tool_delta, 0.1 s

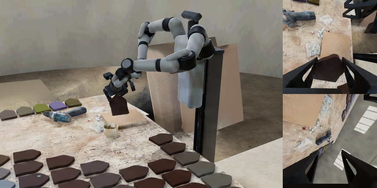R -176 656 1905, -74 46 -50, -16 -83 -53, 62. L -143 642 1703, -12 81 57, 85 -20 48, 72. Camera 824, 0 34 94, 100 0 0

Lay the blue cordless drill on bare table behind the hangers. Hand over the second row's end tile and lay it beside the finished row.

R523502496494500489499 L525494515503507489459
